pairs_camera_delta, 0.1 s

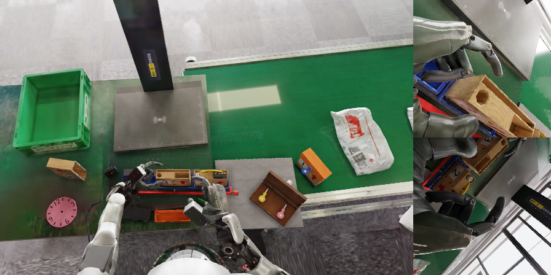R -46 189 1024, -81 -12 58, 12 -99 -3, 62, tips 23 104 123, 22 176 123, 2 108 56, -15 114 66, -36 110 60. L -196 157 1236, 98 11 18, -2 91 -42, 57, tips 21 -105 128, 23 -174 127, 2 -109 60, -15 -115 69, -37 -114 64. Camera 1300, -1 -43 -90

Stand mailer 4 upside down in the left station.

R: position x=+0 y=+0 z=+0 rotation rx=-0.1 ry=+0.0 rz=-0.1 grip=+4 thumb thumb_x=+0 thumb_y=+0 thumb_z=+0 index index_x=+0 index_y=-1 index_z=+0 | L: position x=-1 y=-5 z=-13 rotation rx=+0.0 ry=-0.1 rz=-0.2 grip=+5 thumb thumb_x=+0 thumb_y=+0 thumb_z=+0 index index_x=+0 index_y=+0 index_z=+0 middle middle_x=+0 middle_y=+0 middle_z=+0
